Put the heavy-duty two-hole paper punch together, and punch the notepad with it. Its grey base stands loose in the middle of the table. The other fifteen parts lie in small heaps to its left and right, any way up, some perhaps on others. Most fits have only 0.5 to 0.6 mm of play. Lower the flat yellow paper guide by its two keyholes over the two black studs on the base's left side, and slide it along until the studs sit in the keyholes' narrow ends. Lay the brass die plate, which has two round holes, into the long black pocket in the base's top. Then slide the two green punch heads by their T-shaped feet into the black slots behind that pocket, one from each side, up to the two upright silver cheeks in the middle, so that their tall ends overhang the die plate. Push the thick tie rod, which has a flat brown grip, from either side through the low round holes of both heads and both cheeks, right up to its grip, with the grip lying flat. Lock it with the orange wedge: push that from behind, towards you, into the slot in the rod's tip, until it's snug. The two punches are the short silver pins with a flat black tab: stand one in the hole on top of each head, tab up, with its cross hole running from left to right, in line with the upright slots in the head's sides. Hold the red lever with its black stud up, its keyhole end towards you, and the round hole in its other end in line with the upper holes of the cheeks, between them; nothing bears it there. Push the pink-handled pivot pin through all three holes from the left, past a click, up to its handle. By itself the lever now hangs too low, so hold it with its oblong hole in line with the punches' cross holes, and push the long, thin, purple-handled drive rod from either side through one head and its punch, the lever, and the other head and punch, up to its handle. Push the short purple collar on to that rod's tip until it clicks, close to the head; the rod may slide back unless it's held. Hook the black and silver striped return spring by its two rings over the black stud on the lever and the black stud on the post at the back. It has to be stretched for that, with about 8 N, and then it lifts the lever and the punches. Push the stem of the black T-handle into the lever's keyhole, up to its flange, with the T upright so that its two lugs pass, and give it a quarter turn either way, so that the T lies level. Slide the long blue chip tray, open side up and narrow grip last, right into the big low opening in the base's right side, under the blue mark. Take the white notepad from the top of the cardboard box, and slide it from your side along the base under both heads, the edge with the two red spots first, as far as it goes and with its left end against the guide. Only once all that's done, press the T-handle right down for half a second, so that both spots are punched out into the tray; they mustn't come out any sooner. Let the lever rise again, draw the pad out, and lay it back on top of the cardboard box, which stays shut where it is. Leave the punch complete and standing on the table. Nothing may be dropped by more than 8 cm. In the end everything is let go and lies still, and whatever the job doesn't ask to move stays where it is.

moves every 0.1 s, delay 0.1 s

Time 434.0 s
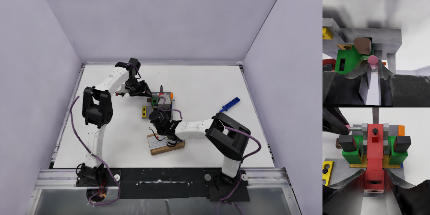C559 R503695365499531595600499501030 L485698387537593500499500600014

L499500500
L501500500
L503500500
L505500500
L504500500
L503500500
L502500500
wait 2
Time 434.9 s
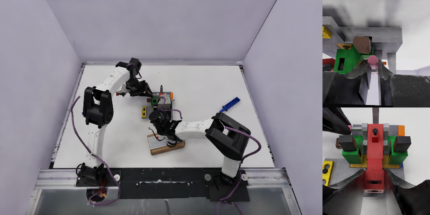C559 R503695365499531595600499501030 L486698387537593500499500600014

hold
L502500499
L504500499
L505500499
L505500499
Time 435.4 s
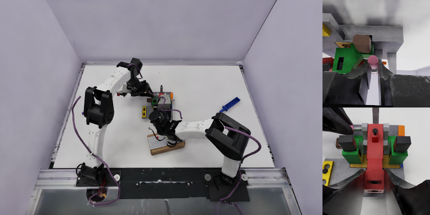C559 R503695365499531595600499501030 L488698387536593500498501600014

L505500500
L505500500
L506500500
L508500500
L510500500
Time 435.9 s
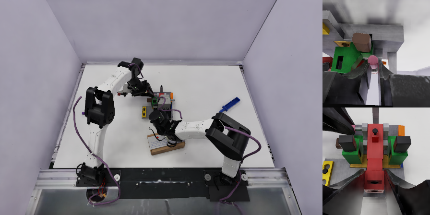C559 R503695365499531595600499501030 L488697387536593500498501600014

L511501500
L513501501
L514501501
L516501501
L517501501
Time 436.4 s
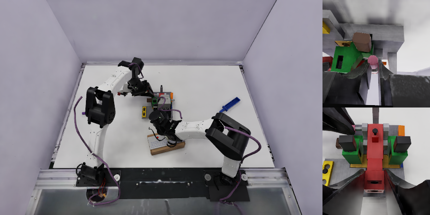C559 R503695365499531595600500501030 L488697387535594499498502600014

L519501501
L520501501
L520501501
L520501501502500498490
L520501501502500498490
